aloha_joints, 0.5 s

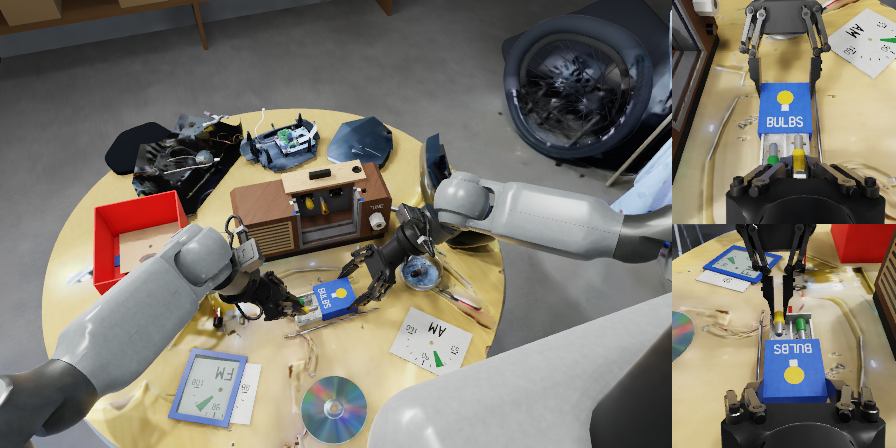R joints -19 50 -36 83 23 -18 -50, 458 14 26, 1 71 -71, 100 -1 0, 68. L joints 2 -40 54 -88 -23 19 51, 442 110 41, -1 -54 -84, -100 1 1, 14. Camera -6 195 891, 58 -20 -79, -33 -94 0
[0.031, -0.697, 0.946, -1.530, -0.405, 0.339, 0.896, 0.16, -0.334, 0.864, -0.632, 1.452, 0.402, -0.306, -0.871, 0.76]

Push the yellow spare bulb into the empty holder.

[0.010, -0.683, 0.933, -1.564, -0.418, 0.372, 0.906, 0.08, -0.334, 0.864, -0.632, 1.452, 0.402, -0.306, -0.871, 0.68]
